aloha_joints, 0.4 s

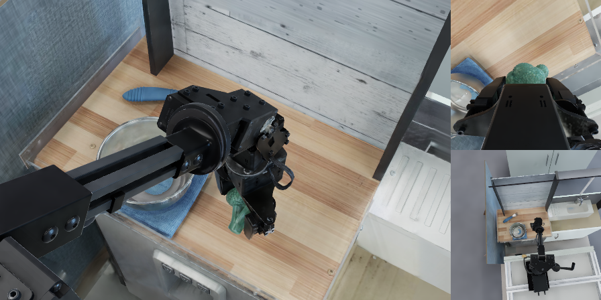R joints -9 -4 36 2 55 22, 248 -35 87, 0 1 -100, -56 -83 -1, 47. Camera 14 -139 606, 47 25 -85, 47 -88 0
[-0.160, -0.061, 0.622, 0.041, 0.957, 0.379, 0.90]

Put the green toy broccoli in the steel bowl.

[0.105, -0.057, 0.583, 0.021, 0.990, 0.773, 0.05]
